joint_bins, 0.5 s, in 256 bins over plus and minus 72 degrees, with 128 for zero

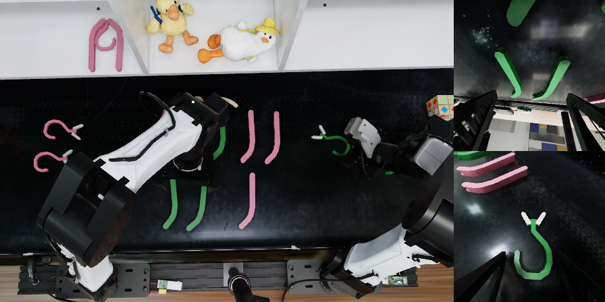R joints -33 107 47 -30 -46 -90, 291 -301 14, 39 59 -71, 82 -57 -2, 67. L joints -37 112 75 -74 9 -32, 198 65 51, -36 8 -93, -7 -100 -6, 91. Camera 67 -9 891, 24 -2 -97, -2 -100 1

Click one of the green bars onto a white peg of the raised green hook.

128 128 128 128 128 128 187 126 130 127 130 129 127 255
